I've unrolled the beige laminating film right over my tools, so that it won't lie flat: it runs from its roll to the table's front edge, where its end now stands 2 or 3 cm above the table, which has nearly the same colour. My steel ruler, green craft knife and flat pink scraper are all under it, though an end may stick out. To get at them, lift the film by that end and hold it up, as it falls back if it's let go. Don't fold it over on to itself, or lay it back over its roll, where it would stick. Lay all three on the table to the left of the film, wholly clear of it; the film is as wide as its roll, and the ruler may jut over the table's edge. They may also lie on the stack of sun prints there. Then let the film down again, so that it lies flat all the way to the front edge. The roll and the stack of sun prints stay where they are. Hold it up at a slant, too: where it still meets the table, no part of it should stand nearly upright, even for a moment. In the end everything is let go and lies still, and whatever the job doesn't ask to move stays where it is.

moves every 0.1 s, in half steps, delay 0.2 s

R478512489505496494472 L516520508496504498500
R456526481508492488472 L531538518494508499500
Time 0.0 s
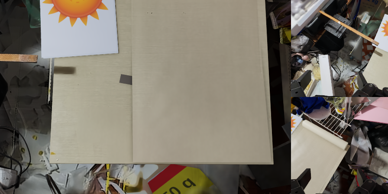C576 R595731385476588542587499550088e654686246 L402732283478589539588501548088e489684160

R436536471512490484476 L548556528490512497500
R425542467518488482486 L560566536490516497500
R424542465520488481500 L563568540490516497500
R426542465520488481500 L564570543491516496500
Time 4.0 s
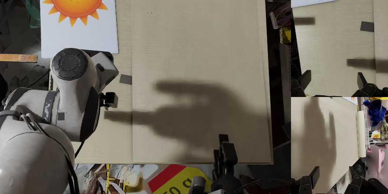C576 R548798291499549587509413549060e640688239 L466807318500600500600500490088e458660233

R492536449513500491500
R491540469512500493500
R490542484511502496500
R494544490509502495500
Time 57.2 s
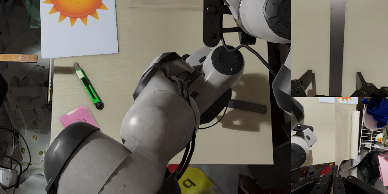C576 R548721348501591542501458591003e657669272 L544828326500600500519500598079e489682261

R495500502 L500504500500500500460
R495500502 L502502501500500500460
R495500502 L502502501500500500460
R495500502 L500502500500500500463
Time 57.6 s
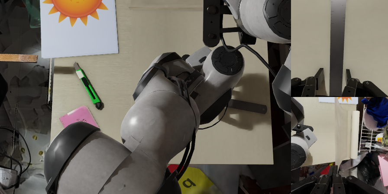C576 R548721348501591542501458591003e657669272 L544828326500600500519500598042e489682261

R495500502 L500502500500500500473
R495500502 L500504500500500500474
R495500502 L500504500500500500474
R495500502 L500504500500500500474
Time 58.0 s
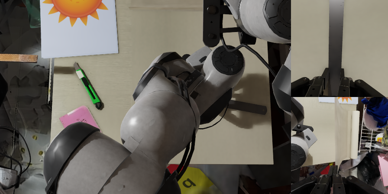C576 R548721348501591542501458591003e657669272 L544828326500600500519500598025e489681260

R495500502
R495500502
R495500502
R495500502
R495500502 L500488500
R495500502 L500474500
R495500502 L500454500
R495500502 L500432500
R495500502 L500438500
R495500502 L499450497
R495500502 L498470495
R495500502 L498484495
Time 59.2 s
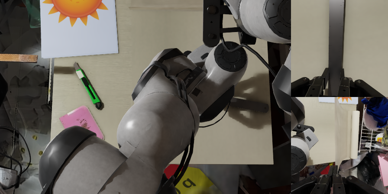C576 R548721348501591542501458591003e657669272 L545821327499600501519500598025e488679258

R495500502 L498490495
R495500502 L500490496
R495500502 L502490496
R495500502 L502490496
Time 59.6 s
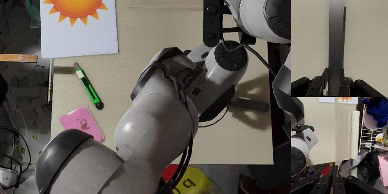C576 R548721348501591542501458591003e657669272 L544820327499600500519500598025e487678257

R495500502 L501492498
R495500502 L501496498
R495500502
R495500502
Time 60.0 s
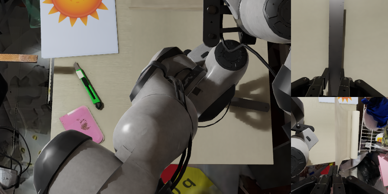C576 R548721348501591542501458591003e657669272 L544819326499600500519500598025e486677257

R495500502
R495500502
R495500502
R495500502
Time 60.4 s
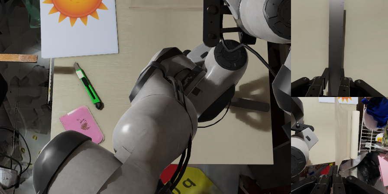C576 R548721348501591542501458591003e657669272 L544819326500600500519500598025e486677256

R495500502 L475502497500516500490
R495500502 L449502490500532500490
R495500502 L427500486500544500490
R495500502 L413496486503550499490
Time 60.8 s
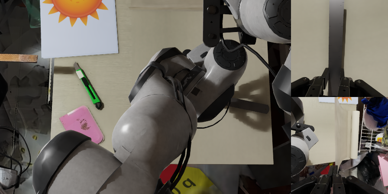C576 R548721348501591542501458591003e657669272 L543819326500600499523501597025e486676256

R495500502 L411492485504552497490
R495500502 L412492483505554498490
R495500502 L415492482505556498490
R495500502 L418492482507556499490
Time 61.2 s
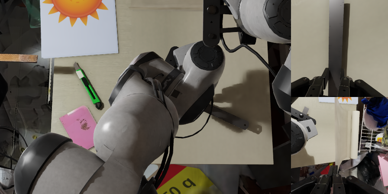C576 R548721348501591542501458591003e657669272 L531820324500600497546503589025e480674256

R495500502 L419492482507558499490
R495500502 L419492484507558499490
R495500502 L420490485507558499490
R495500502 L419490487506558501490
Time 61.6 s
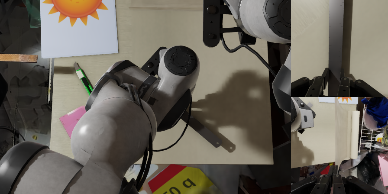C576 R548721348501591542501458591003e657669272 L518820320500600497569502573025e474670253

R495500502 L419490487506558501490
R495500502 L421490488507558499490
R495500502 L421490488507556499490
R495500502 L419490487507556499490
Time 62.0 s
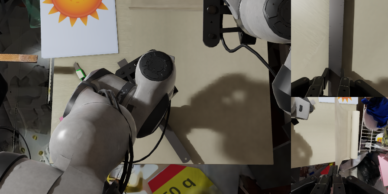C576 R548721348501591542501458591003e657669272 L505820318500600497586502550025e468667250

R495500502 L419490487507556499490
R495500502 L421490488507556499490
R495500502 L445490495507542499490
R495500502 L453496497506536501490
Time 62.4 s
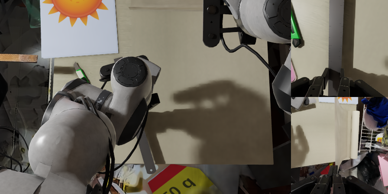C576 R548721348501591542501458591003e657669272 L492820315500600497597501524025e464665248

R495500502 L462500499506532501490
R495500502 L472504502506526501490
R495500502 L480512504506518501490
R495500502 L488516507506514501490
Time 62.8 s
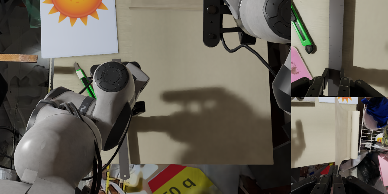C576 R548721348501591542501458591003e657669272 L484820313500600497600500507025e461664246

R495500502 L493518510507510499490
R495500502 L498518513505508498490
R495500502 L499522515504504500490
R495500502 L501524516
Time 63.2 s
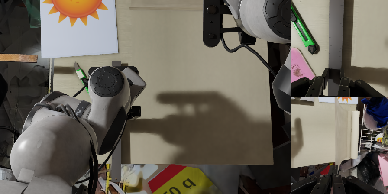C576 R548721348501591542501458591003e657669272 L482822311500600498600500501025e460664246

R495500502 L501526516
R495500502 L503528517
R495500502 L506524519
R495500502 L508518520504500500520
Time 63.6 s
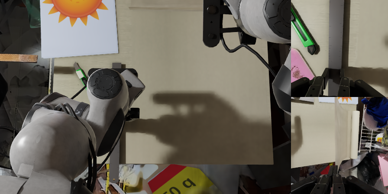C576 R548721348501591542501458591003e657669272 L481824311500600498600500499025e460665248

R495500502 L510512521504498500520
R495500502 L510508521504498500520
R495500502 L510508521504498500512
R495500502 L510508521
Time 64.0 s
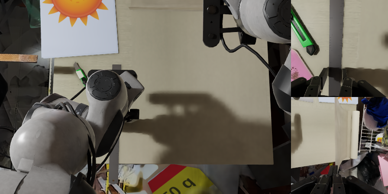C576 R548721348501591542501458591003e657669272 L481826311500600498600500498038e460666249

R495500502 L509508518
R495500502 L507508512
R495500502 L503506508
R495500502 L501502503
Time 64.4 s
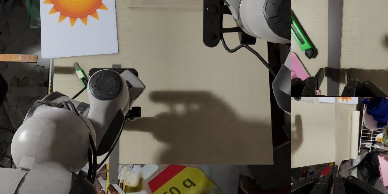C576 R548721348501591542501458591003e657669272 L481826312500600500600500499045e460666250

R495500502
R495500502
R495500502
R495500502
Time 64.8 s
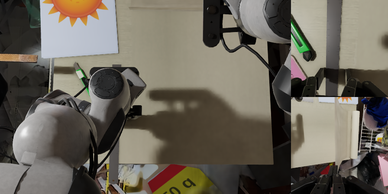C576 R548721348501591542501458591003e657669272 L482827313500600500600500499045e460667252

R495500502
R495500502
R495500502
R495500502
R495500502
R495500502
R495500502
R495500502
R495500502
R495500502
R495500502
R495500502 L497500496
R495500502 L497500496
R495500502
R495500502
R495500502
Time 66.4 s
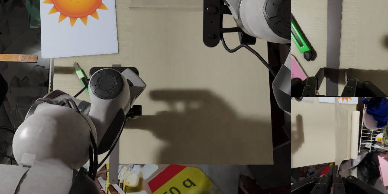C576 R548721348501591542501458591003e657669272 L482827313500600500600500499045e460667251

R495500502
R495514479508500502496 L500476500
R494528457514500503496 L500450500
R494544435521500503496 L488428496
R494554421524500505496 L475414492
R493560419526498506496 L454418484
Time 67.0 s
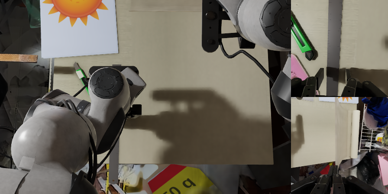C576 R548723345503590544500456590003e658670271 L482824314500600500600500500045e460666248

R492562422527498509496 L439428479
R493562428526498511496 L429440476
R493564434526498511496 L427448475
R493564438524498510496 L427452475
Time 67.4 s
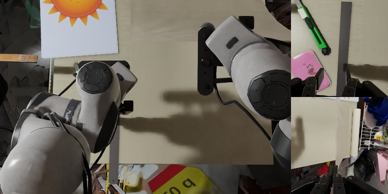C576 R548732333505584554499446584003e661674266 L475813313499600500600501500045e460661237

R492564440524496510496 L427454477
R493564443524496510496 L434456481
R492564445526496511496 L442460482
R492566449526496511496 L466472488
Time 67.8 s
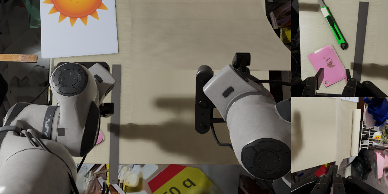C576 R548743322505578563499437578003e664677263 L463806310499600500600501500045e459658227

R493568452524498510496 L484482492
R494570454524498510496 L500492496
R493570456523500507496 L505496498
R493572461523500507496 L505498498
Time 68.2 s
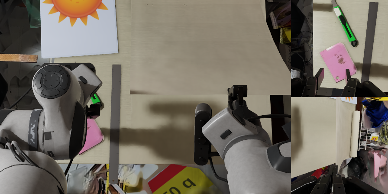C576 R548753313503570571498429570003e663678261 L457802309498600501600502500045e459657221

R493574465523502507496 L506498501
R495574471523502507496 L504498502
R494572472524504505496 L504498502
R494572472522504504496 L503498504
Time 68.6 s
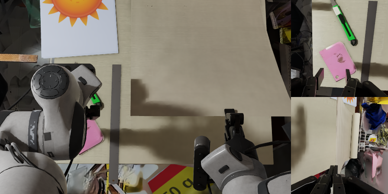C576 R548766304500562579498421562003e659678258 L457802308499600500600501500045e459657221

R495570475522504504496 L502498505
R495572479520504505496 L502498505
R494572481520504505496 L500498504
R494572486520504505496
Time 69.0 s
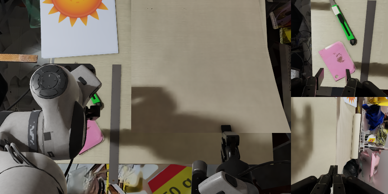C576 R548779298500554584497416554003e649678252 L457802308500600500600500499045e459657221

R495572488520504505496
R494570490517504506496
R494570495519504507496
R494570499519504507496
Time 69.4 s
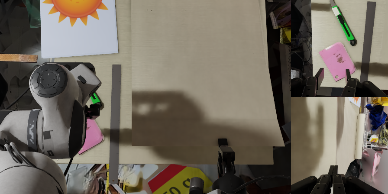C576 R548793292500550586497414550003e640682244 L457802308500600500600500499045e459657221

R493568505519504507496
R493544514519504507496
R494538521519504507496
R494532521517504506496
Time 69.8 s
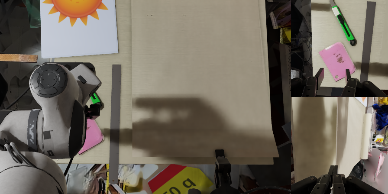C576 R548806287500549587497413549003e634689237 L457802308500600500600500499045e459657221

R494532521514504507496
R493526523514504507496e502560465
R494520526514502507496e504556469
R494514526514502507496
